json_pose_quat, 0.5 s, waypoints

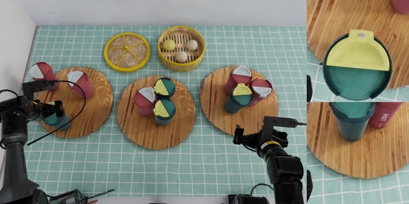R 229 -316 223, 67 -10 -74, -9 -99 5, 99. L 292 391 192, 32 7 -95, 22 -97 1, 92. Camera 6 1 969, 39 2 -92, 2 -100 -1
{"right": {"position": [0.229, -0.316, 0.223], "rotation": [0.038, 0.932, -0.035, 0.359], "gripper": 0.099}, "left": {"position": [0.292, 0.391, 0.192], "rotation": [0.016, -0.980, -0.111, -0.163], "gripper": 0.092}}

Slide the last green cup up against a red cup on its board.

{"right": {"gripper": 0.100}, "left": {"position": [0.293, 0.393, 0.161], "rotation": [0.013, -0.981, -0.070, -0.183], "gripper": 0.100}}
